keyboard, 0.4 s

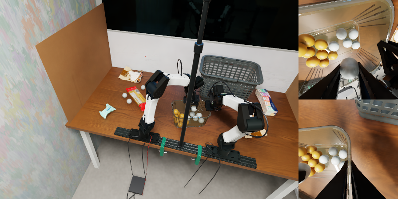R 413 901 895, -13 85 51, 99 12 5, 7. L 310 884 880, 32 95 -8, 93 -33 -15, 34. Camera 1022, 0 68 74, 100 0 0

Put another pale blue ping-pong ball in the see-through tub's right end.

R> a1 s1 q1 x7 L> d8 f45 s8 k5 q4 l2 x7
